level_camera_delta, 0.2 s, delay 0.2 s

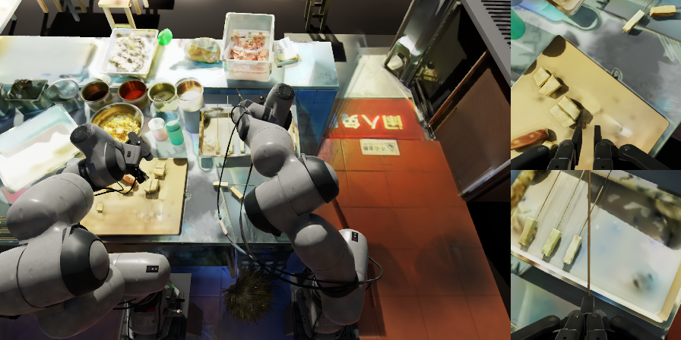R 59 1068 802, -15 96 24, 88 1 48, 2. L -391 1035 568, 19 97 15, 64 0 -77, 17. Camera 1255, 2 86 50, 100 -3 0

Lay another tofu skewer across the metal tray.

R533506561493526495500 L500500500500500500499
